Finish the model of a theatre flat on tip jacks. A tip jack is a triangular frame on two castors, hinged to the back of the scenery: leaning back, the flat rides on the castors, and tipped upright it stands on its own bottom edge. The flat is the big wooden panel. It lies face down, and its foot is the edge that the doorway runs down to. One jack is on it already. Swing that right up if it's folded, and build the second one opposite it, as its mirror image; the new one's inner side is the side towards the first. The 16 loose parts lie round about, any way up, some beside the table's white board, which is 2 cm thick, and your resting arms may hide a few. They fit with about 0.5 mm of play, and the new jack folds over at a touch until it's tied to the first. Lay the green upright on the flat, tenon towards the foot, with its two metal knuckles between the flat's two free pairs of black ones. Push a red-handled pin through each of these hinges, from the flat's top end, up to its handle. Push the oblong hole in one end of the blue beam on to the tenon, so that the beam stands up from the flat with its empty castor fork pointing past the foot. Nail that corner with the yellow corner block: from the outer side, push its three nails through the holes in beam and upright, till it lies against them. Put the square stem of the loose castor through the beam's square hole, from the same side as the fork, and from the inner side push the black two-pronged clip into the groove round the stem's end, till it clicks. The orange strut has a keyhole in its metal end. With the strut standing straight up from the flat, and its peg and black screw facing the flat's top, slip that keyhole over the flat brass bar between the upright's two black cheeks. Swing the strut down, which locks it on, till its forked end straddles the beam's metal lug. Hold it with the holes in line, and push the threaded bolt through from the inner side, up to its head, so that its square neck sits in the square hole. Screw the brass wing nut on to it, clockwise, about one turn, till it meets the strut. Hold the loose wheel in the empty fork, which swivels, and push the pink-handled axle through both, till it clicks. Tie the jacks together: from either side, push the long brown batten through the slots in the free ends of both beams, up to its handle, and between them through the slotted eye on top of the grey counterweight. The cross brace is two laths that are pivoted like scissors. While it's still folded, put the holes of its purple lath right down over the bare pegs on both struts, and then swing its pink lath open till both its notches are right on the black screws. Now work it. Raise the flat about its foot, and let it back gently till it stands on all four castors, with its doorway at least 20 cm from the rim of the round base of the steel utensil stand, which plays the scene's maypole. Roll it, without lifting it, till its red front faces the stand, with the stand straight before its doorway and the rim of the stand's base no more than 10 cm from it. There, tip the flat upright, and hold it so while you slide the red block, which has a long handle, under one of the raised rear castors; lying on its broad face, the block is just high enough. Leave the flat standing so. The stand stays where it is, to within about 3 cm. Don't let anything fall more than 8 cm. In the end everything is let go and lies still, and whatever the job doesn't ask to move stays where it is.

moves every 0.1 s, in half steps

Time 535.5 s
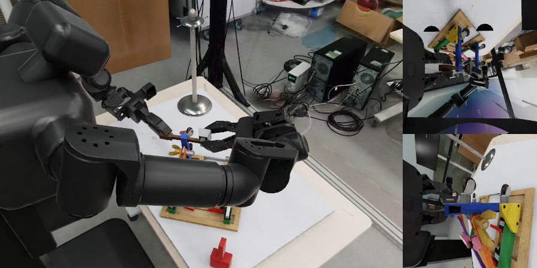C544 R503696448416545531478525406043e523639362 L476698453574513434495403475022e379623510

L520498496
L520498496
L518498497
L516498497
L512498499
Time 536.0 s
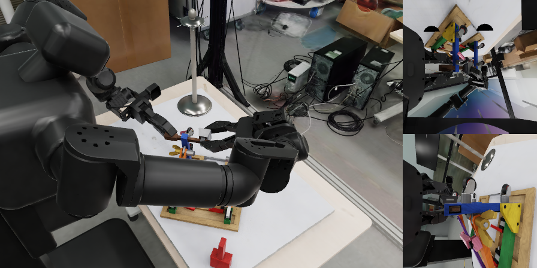C544 R503696448416545531478525406043e523639362 L480698452574513434495403475022e383624510

L512498499
L512498499
L512498497
L512498497
L508498499
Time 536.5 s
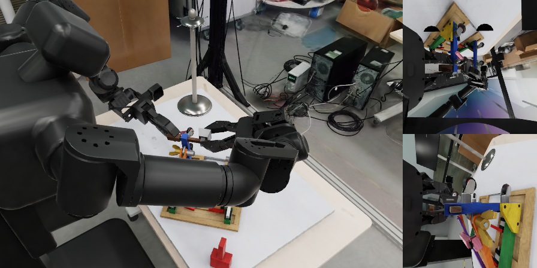C544 R503696448416545531478525406043e523639362 L482698451574513434495403475022e385624511

L504498500
hold
hold
R500500500500500500521 L502498502500498500517
R500500500500500500521 L502498502500498500517
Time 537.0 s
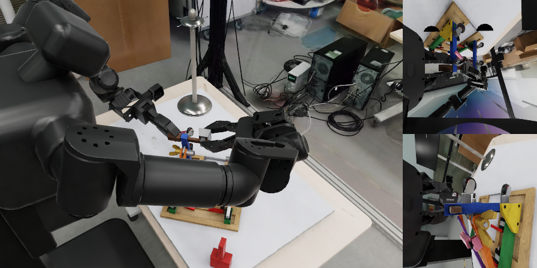C544 R503697448416545531478525406044e523639362 L483698451574514434495403475023e385624511

R500498500500500500519 L500498500500500500515
R500498498500500500509 L498500500500500500507
hold
R504500498
R504500500
R504500500
